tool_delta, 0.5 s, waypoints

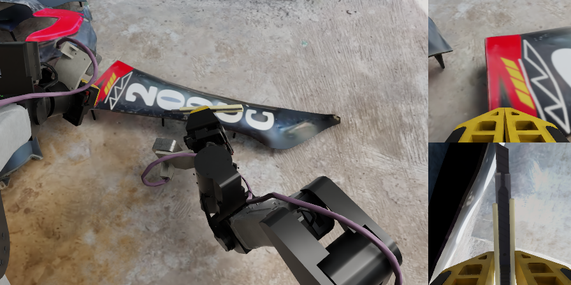R 40 746 403, -12 18 98, -37 -92 12, 15. L -177 774 462, 44 67 60, 83 -5 -56, 0. Camera 856, 7 91 42, 100 -8 0

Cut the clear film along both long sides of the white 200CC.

R496498498500501499485 L471504507500489495500
